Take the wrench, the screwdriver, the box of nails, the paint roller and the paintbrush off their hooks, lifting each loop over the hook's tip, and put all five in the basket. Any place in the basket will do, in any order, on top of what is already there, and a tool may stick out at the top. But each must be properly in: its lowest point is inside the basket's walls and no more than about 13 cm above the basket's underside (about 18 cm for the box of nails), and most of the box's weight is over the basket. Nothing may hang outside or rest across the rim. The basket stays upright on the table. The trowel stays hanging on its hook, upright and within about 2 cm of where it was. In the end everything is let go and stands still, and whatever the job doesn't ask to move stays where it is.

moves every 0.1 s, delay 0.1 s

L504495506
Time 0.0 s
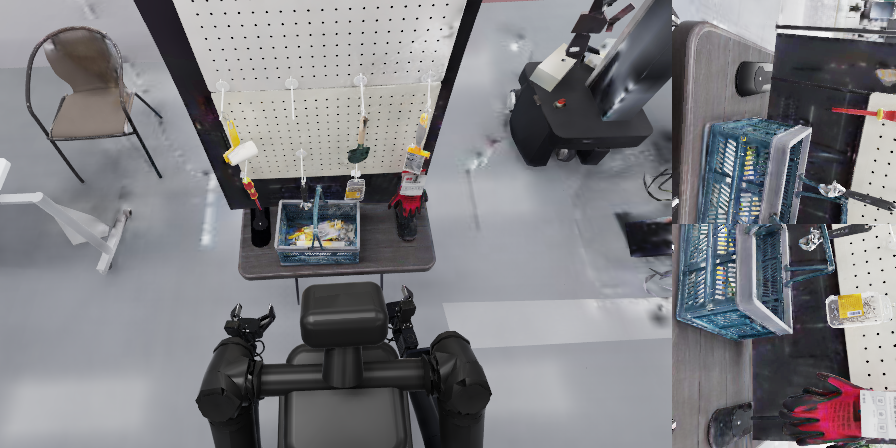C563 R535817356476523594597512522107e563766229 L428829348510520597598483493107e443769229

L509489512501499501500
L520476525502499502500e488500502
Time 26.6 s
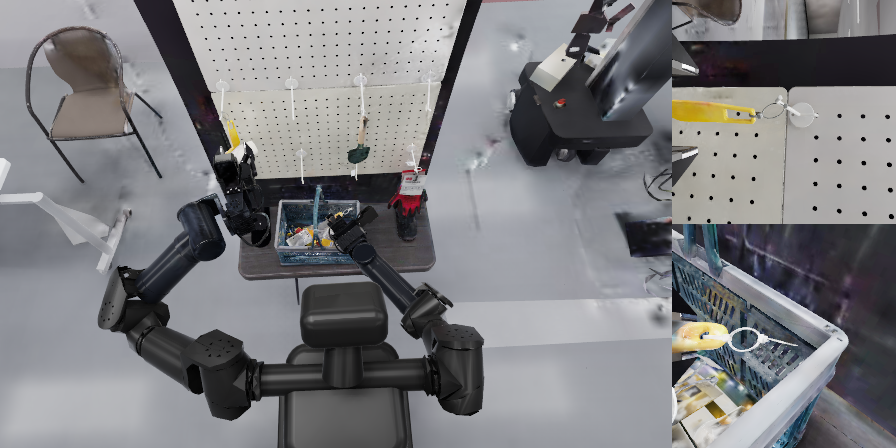C563 R489828422467565569552573456022e553767316 L432703410479509597598500521053e383731309

hold
hold
R500500500500500500520 L499501510
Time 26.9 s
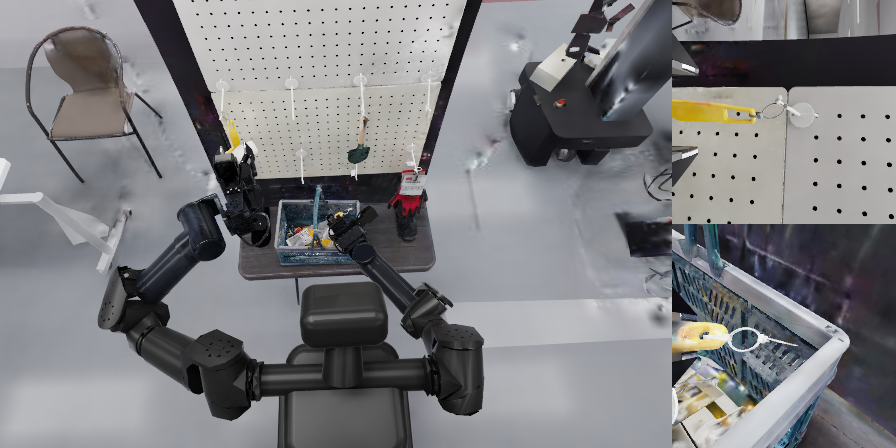C563 R489828422467564569552574456022e553767316 L432703410479509597598500521053e383731309

R500500500500500500520 L498502521
R500500500500500500517 L497503528
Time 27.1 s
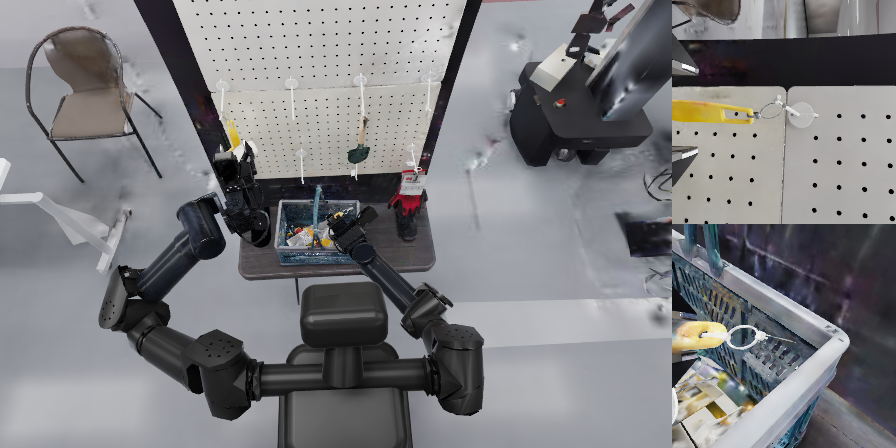C563 R489828422467564569552574456029e553767316 L431704412479508597598500521053e384731310

R500500500500500500506 L496502531
Re507496505 L496502524499499500484
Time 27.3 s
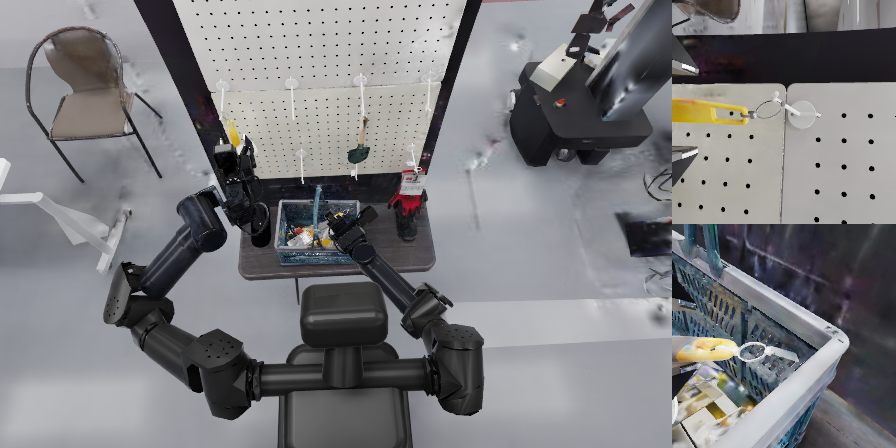C563 R489828422467564569552574456040e553767317 L430704418479508597598500521053e385731312

Re508495507 L498501516499499500484
R504492497 L500499508500500500460
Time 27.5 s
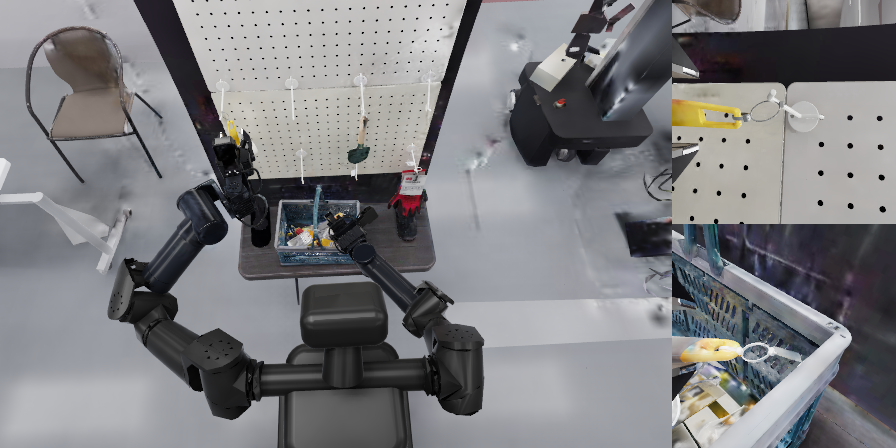C563 R489828422466564569551574456041e554767317 L429705423478509597598500522045e387731314

R506485492501500499500 L500499503500500500460
R516473481502500497500 L501499501500500500472
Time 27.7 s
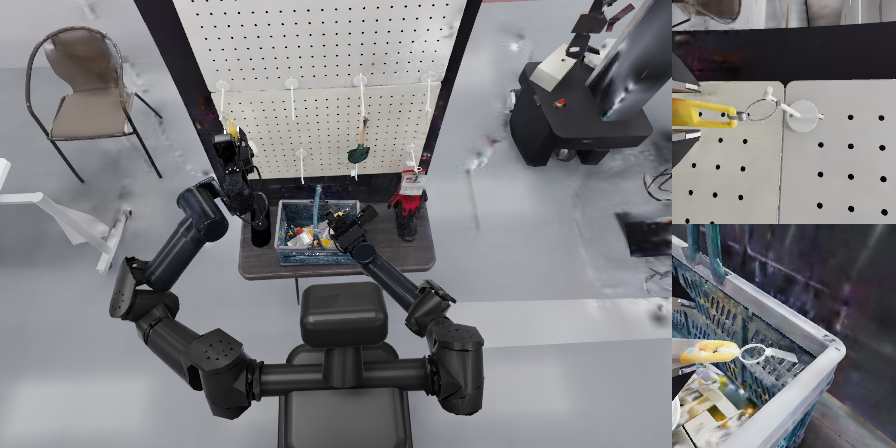C563 R489826422467564569552574457041e557767317 L429705424478509597598500522024e388731315

R520462472503499496500 L501500501500500500481
R522460463506496493518 L498496500500500500481
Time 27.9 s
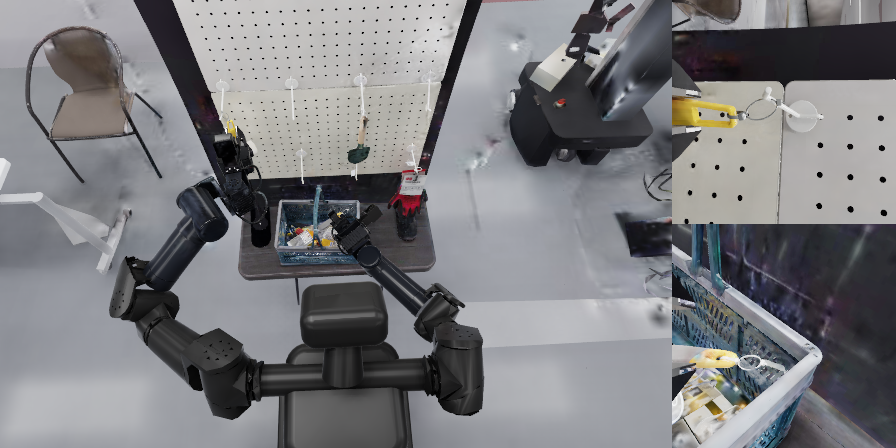C563 R494819418469563571555573459041e564768314 L429705424478509597598500522020e388731315

R522463456509495489518e553498477 L496493499500500500481
R523469450510494486533 L494491491
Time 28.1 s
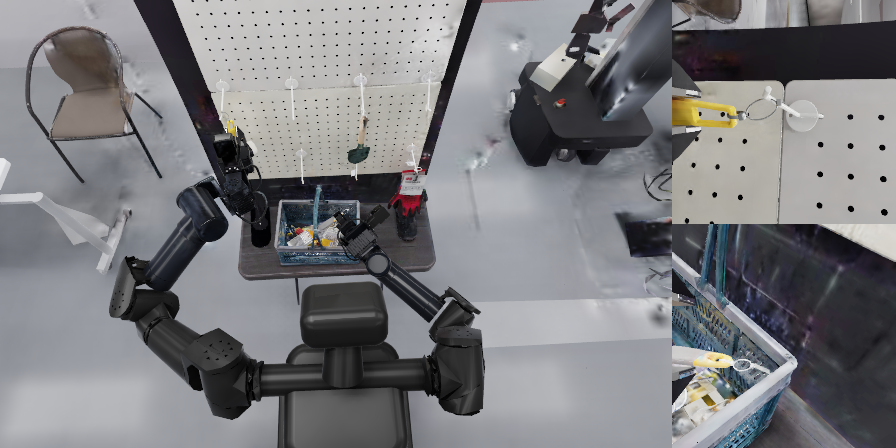C563 R500809412472560575561571465051e574769309 L429704424478510597598500522020e387731315

R522473446510492484524 L495491484
R523476447510492485533 L497493479
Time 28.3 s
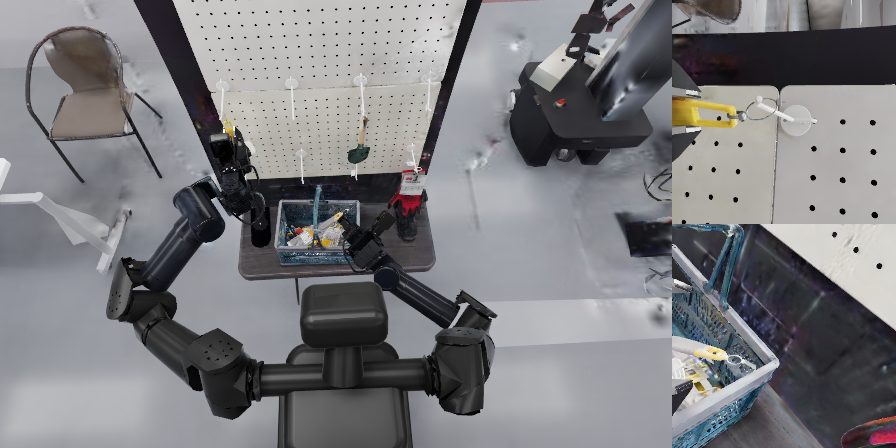C563 R507801404476555580571566475070e585767305 L428702421478509597598500522020e386730314

R522478448509492486522 L498496477
R518485456506494488522 L498498479
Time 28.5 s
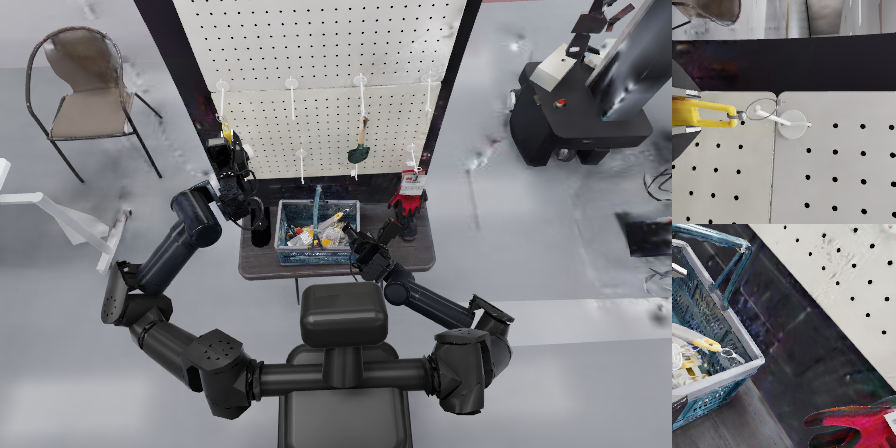C563 R513794395479549584579559485089e595764300 L428701417478509597598500522020e384729311

R514490464504495491513e526487481 L499499482
R509497474501496495507e517491485 L500500490
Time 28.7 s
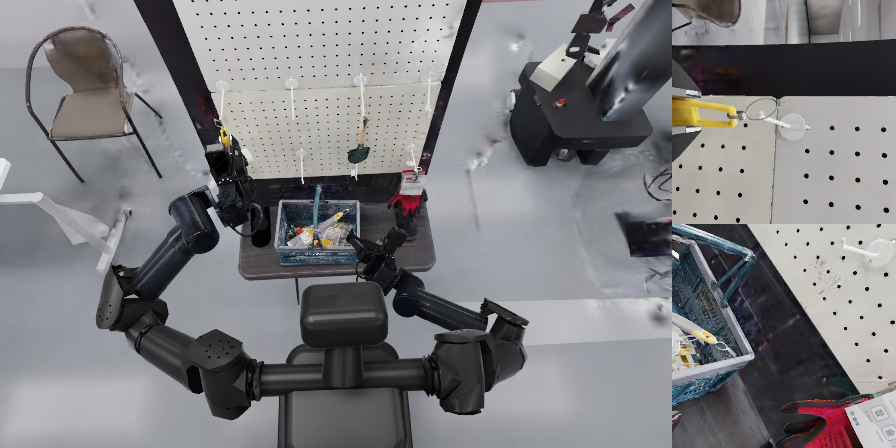C563 R517789388480545587585553492102e601761297 L427701413478509597598500522020e383729309

R507502482499498498500 L500500497
R503505490
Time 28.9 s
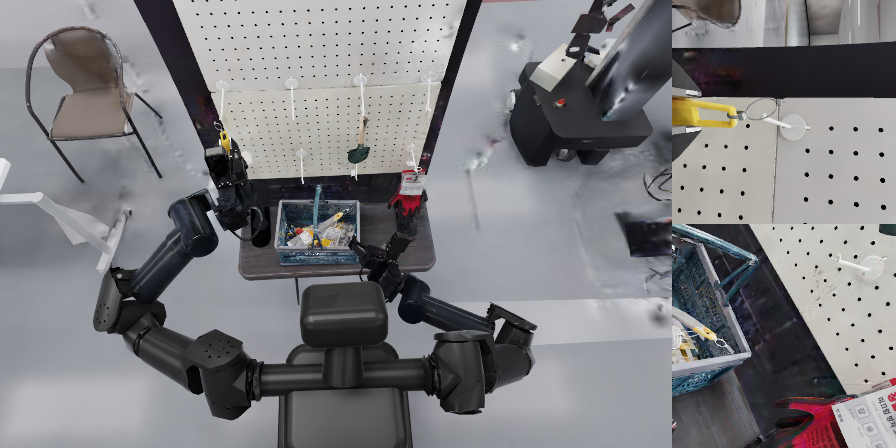C563 R519787385480543588587550495106e605760294 L428701411478509597598500522020e382728308

R500508493497500501500
R498508494496500501500
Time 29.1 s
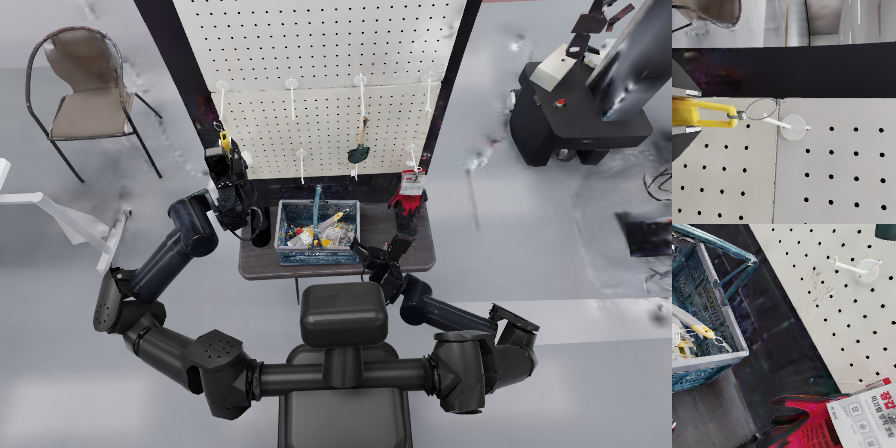C563 R520786384480542588587549496106e606759293 L427701411478509597598500522020e382728308

R498508494496500501500
R497508494497499502500
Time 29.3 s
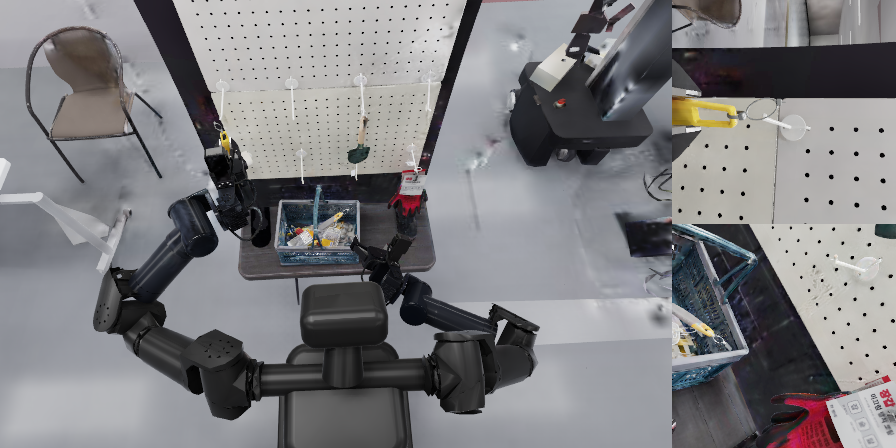C563 R520786384481543588587548495106e605759293 L427701411478509597598500522020e382728308

R497508494497499502500
R499506496
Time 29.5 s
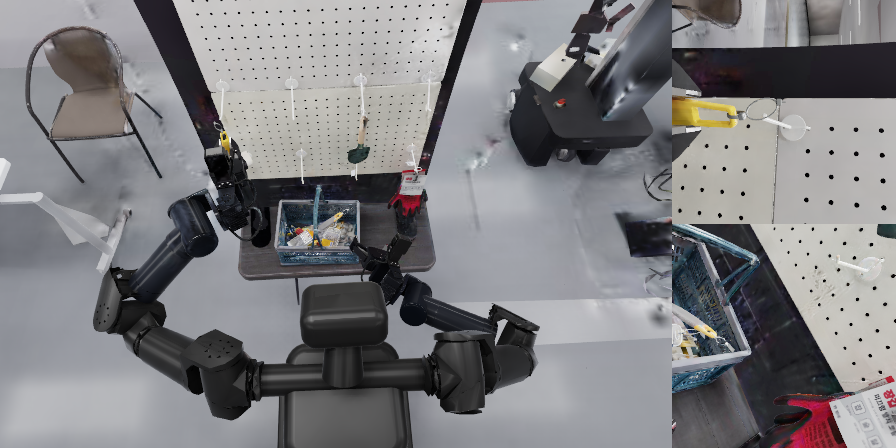C563 R520787383480544588587549495106e606759293 L427701411478509597598500522020e382728308

R500503498
R500502499
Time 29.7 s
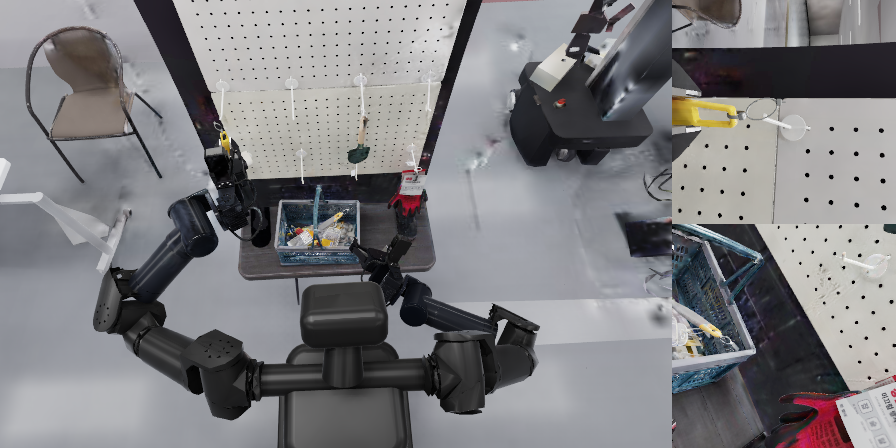C563 R520788383480545587587549495106e606759293 L427701411478509597598500522020e382728308

hold
hold
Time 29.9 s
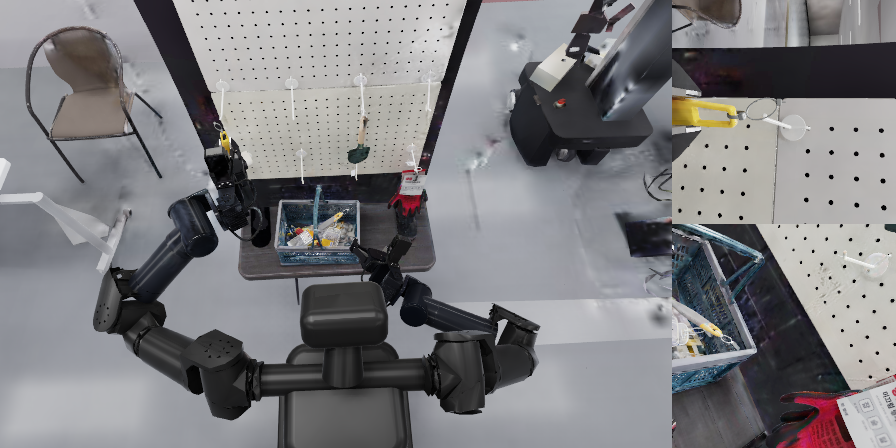C563 R520788382480545587587550495106e606759293 L427701411478509597598500522020e382728308

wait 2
L501509499499500499490
L502518499497499497490
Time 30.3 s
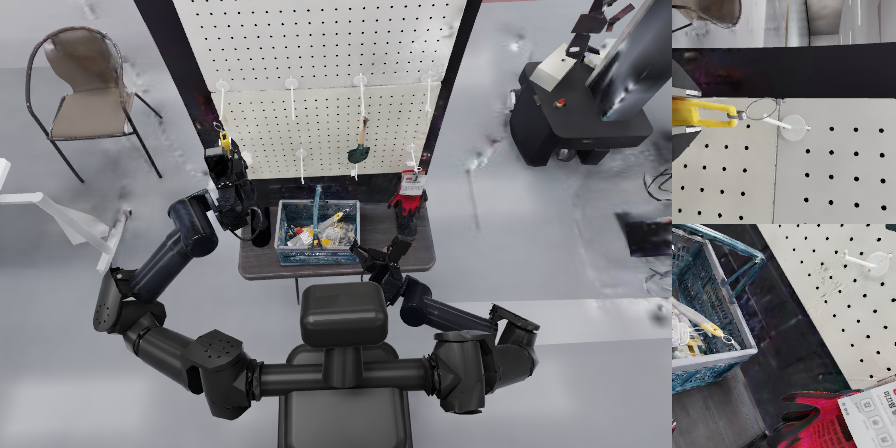C563 R520788382480545587587550495106e606759293 L428701411478509597598499522020e382729308

L504538497493498492490
L507554496489499489490
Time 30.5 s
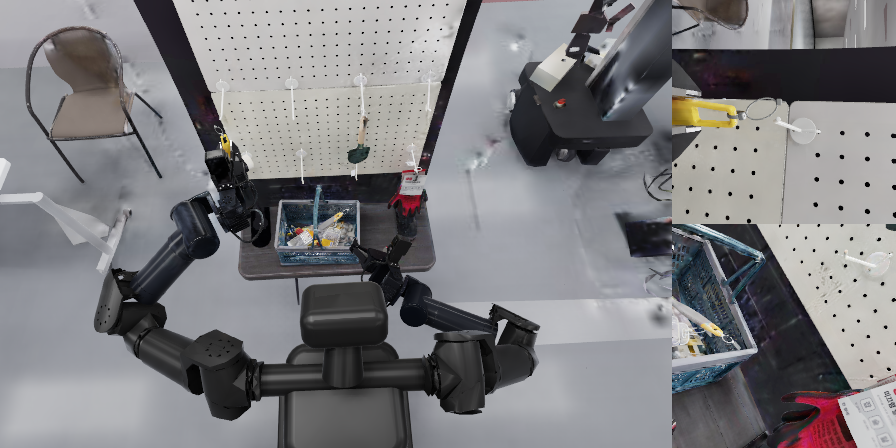C563 R520788382480545587587550495106e606759293 L428705411477512597597496524020e382730307

L509566495487499488490
L508567494487497487490
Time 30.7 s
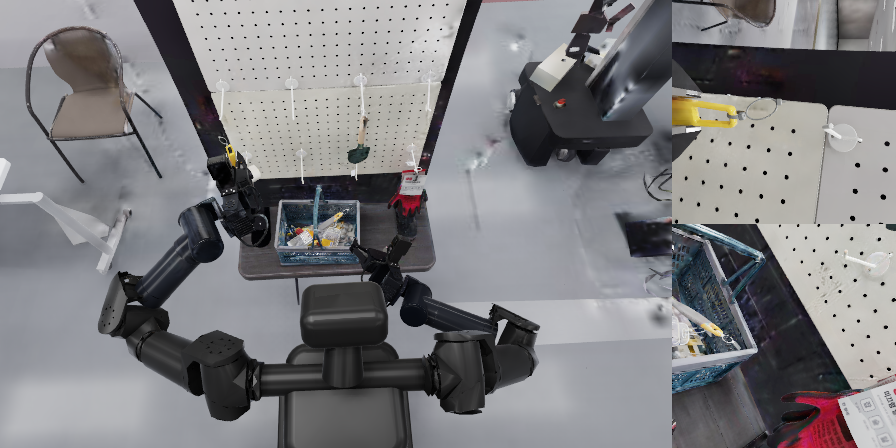C563 R520788382480545587587550495106e606759293 L429716410478522595596489525020e383734305

L510570493487498487490
L509570493487498487490
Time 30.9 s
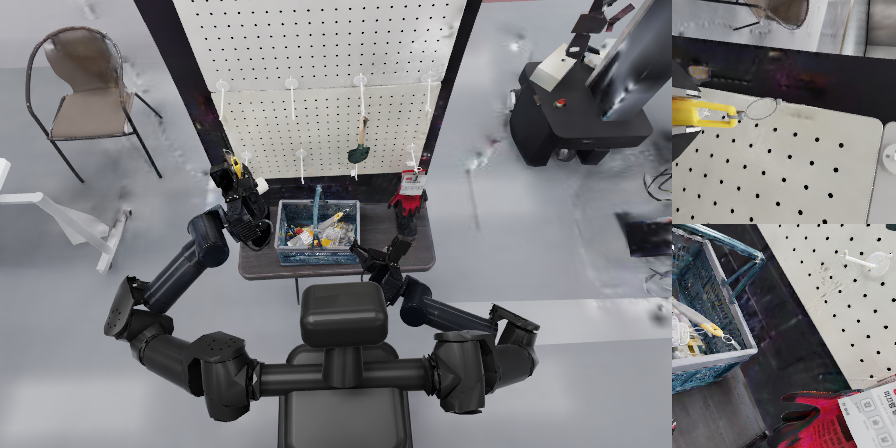C563 R520788382480545587587550495106e606759293 L430729409478531592594482528020e384739303

L508571493486498487490
L509570493486498486490e513529487
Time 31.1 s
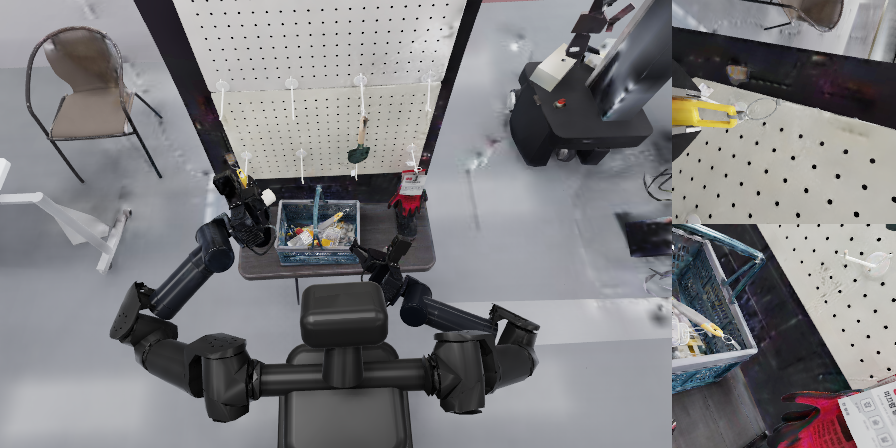C563 R520788382480545587587550495106e606759293 L432742408480541589592475532020e385744301

L511569495486497486490e517530490
L514568497486497485490
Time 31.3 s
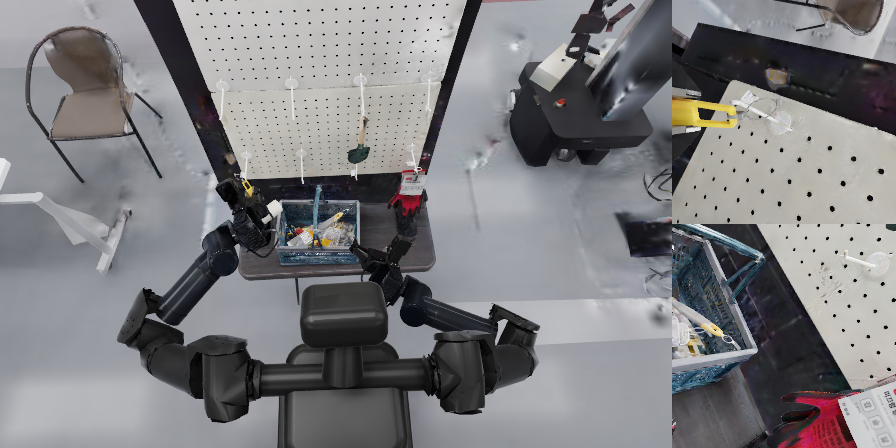C563 R520788382480545587587550495106e606759293 L434756407484551585588469536020e388749298

L521564502485497484490
L526563505484497483490
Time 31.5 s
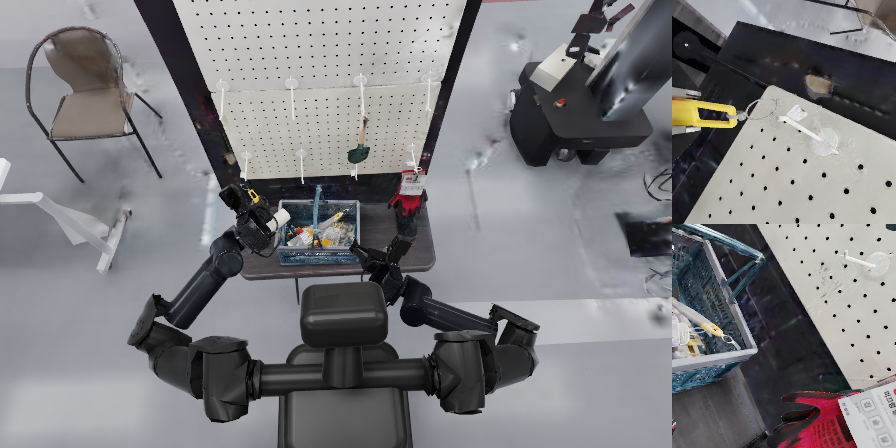C563 R520788382480545587587550495106e606759293 L437769407488560579583463541020e392754298

L533556511484497482490
L537552515484496482490
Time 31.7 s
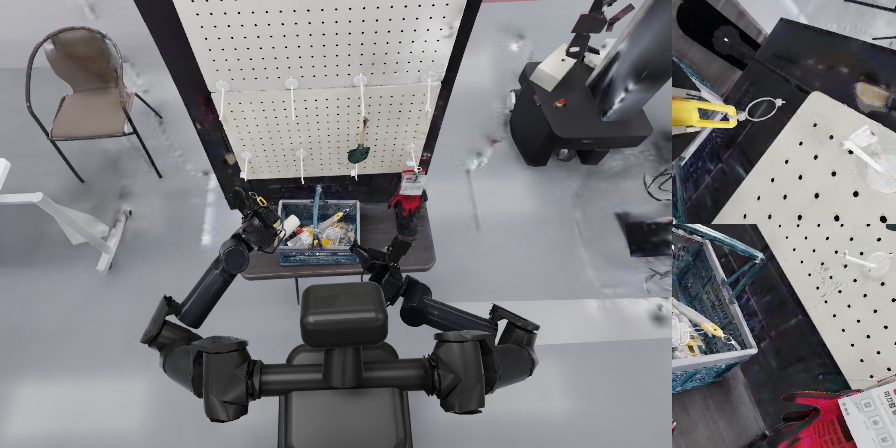C563 R520788382480545587587550495106e606759293 L442782408495570571577457548020e398759300

L541547519485496482490
L541546519484497482490
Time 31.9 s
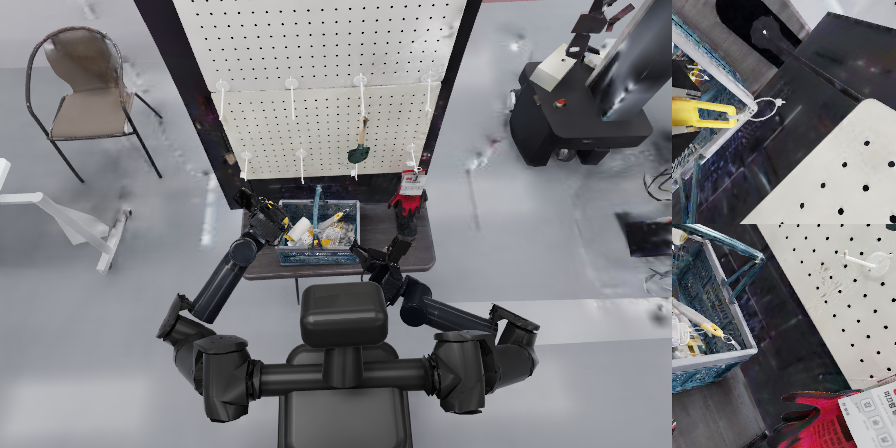C563 R520788382480545587587550495106e606759293 L449793411503578563569453555020e405762304

L538544518485497483490
L535542517486497484490
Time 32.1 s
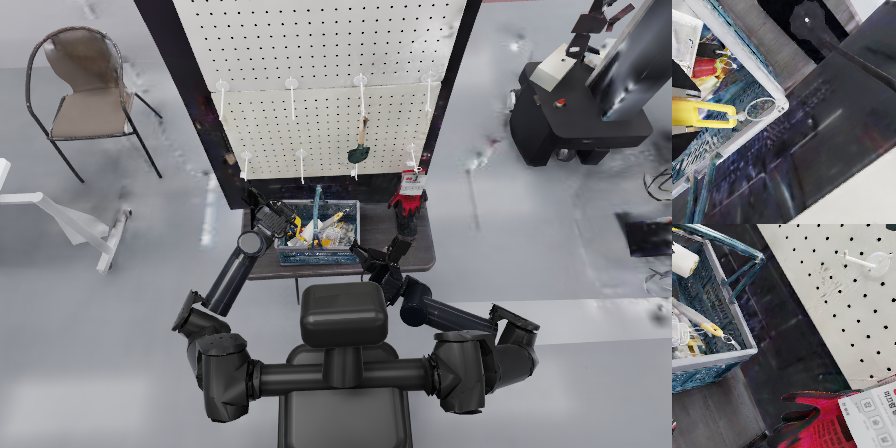C563 R520788382480545587587550495106e606759293 L457803415512583554561451562020e413764309

L528540511487497485490
L520536508488497487490
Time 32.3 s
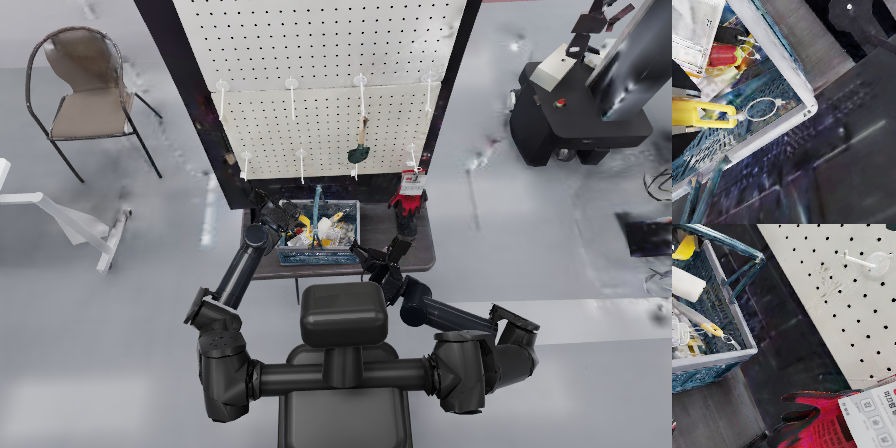C563 R520788382480545587587550495106e606759293 L463812418522586546553450568020e419764314

L509533503490498489490
L502528500492498490490
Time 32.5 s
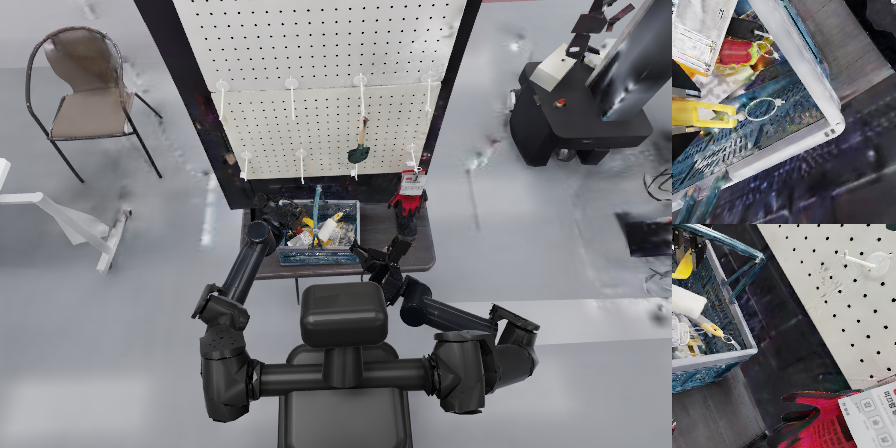C563 R520788382480545587587550495106e606759293 L467820419529587539548451573020e423763317

L498523498493498493490
L498519498494498495490
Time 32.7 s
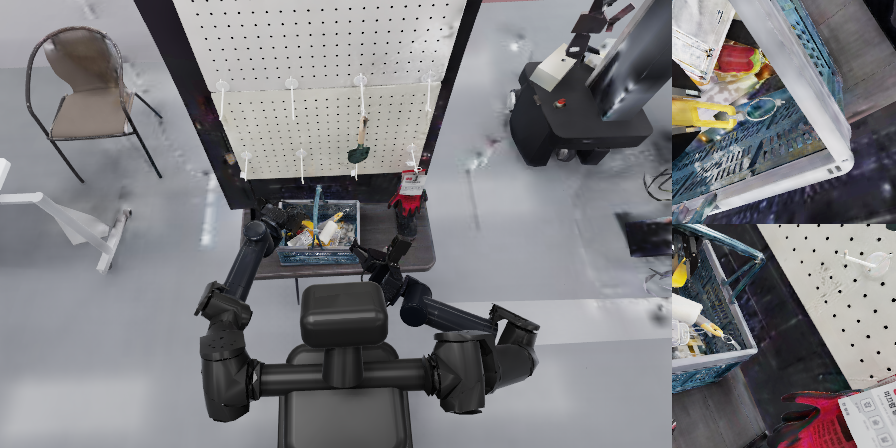C563 R520788382480545587587550495106e606759293 L466826418535587535543452577020e425762319

L500510500497499496490
L500506500499500497490
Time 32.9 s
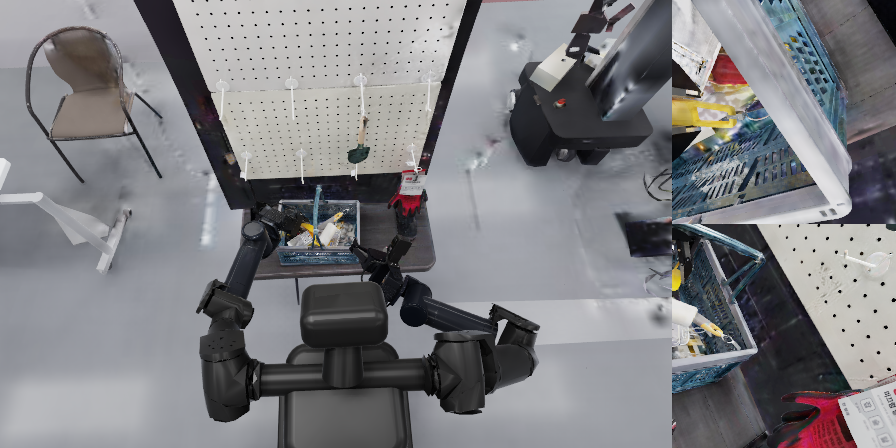C563 R520788382480545587587550495106e606759293 L466829417537587532541454579020e426761320

L501501501
hold
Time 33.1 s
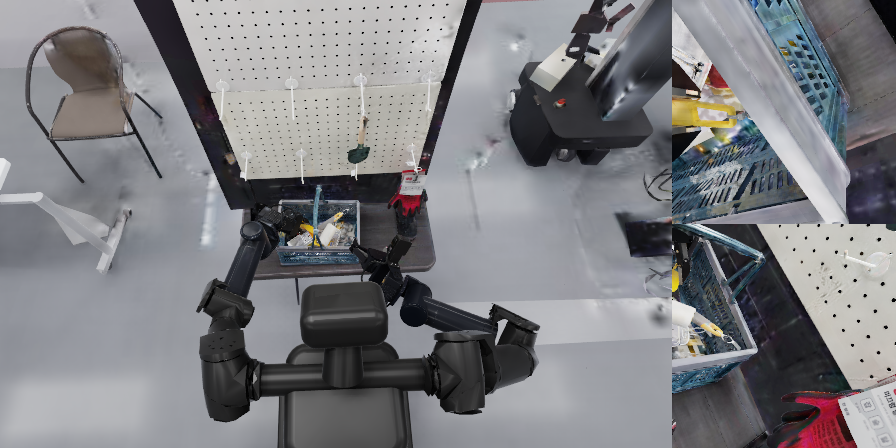C563 R520788382480545587587550495106e606759293 L466831417539587532540453579020e426760321

L502498502
L502498502
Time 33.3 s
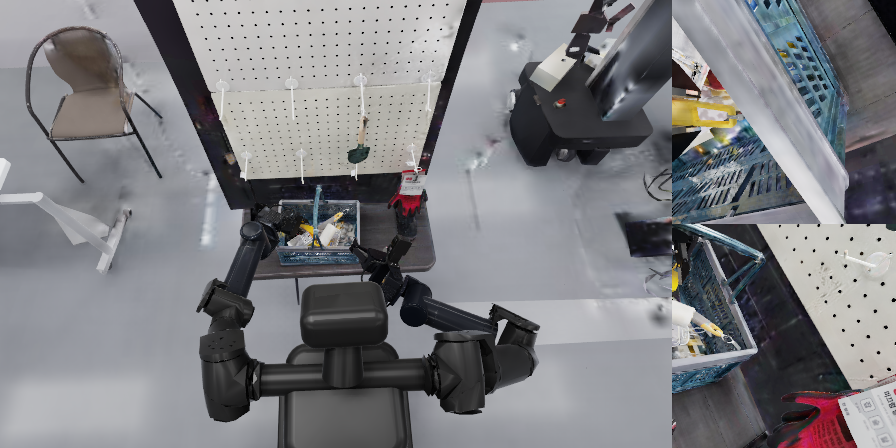C563 R520788382480545587587550495106e606759293 L466831417539587531540453579020e426760321

L502498501
L502499501
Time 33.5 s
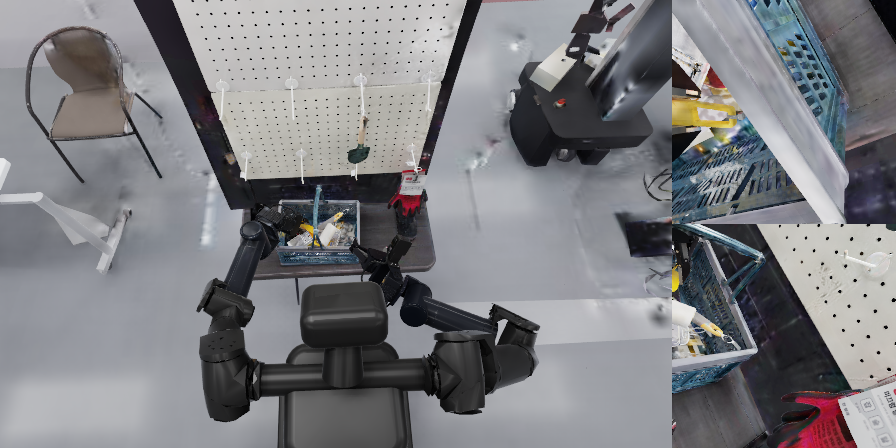C563 R520788382480545587587550495106e606759293 L466831417539587532540453579020e426760321

hold
hold
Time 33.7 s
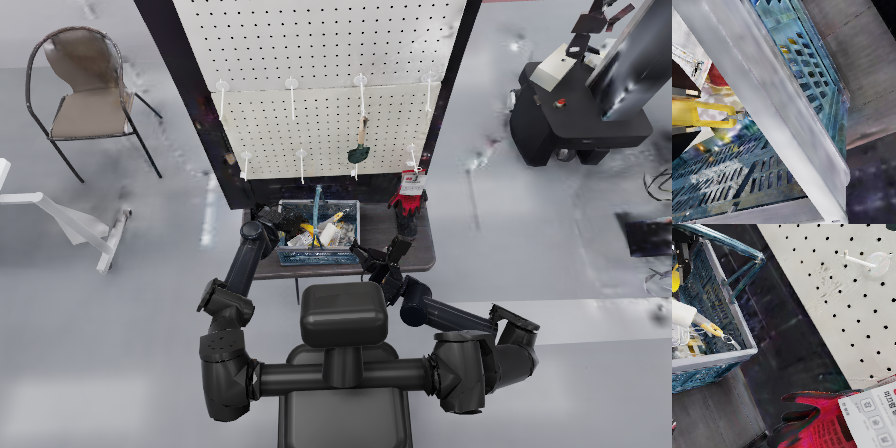C563 R520788382480545587587550495106e606759293 L466830418539586532540453579020e427760321

hold
hold
L500500500499500500521
